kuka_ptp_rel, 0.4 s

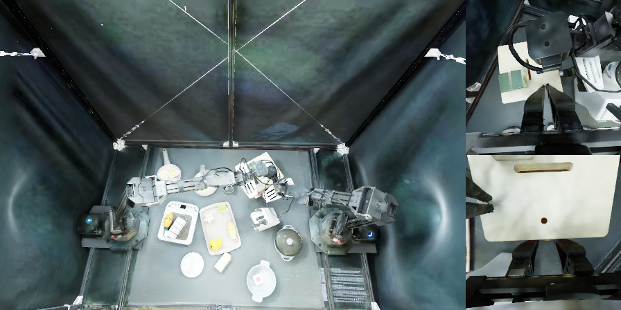R joints -26 -7 46 -21 33 49, 172 -196 53, 32 19 -93, 52 -85 0, 25. L joints 15 30 -16 10 40 -14, 189 -117 133, 26 -55 -80, -91 -41 -2, 0. Camera -219 -10 1237, 44 0 -90, 2 -100 1

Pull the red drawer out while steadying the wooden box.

R: PTP_REL {A1 -0.06, A2 0.22, A3 -0.44, A4 0.16, A5 0.18, A6 -0.23}
R: GRIP(0.0)
L: PTP_REL {A1 -0.09, A2 0.36, A3 1.23, A4 0.44, A5 -1.55, A6 -0.61}
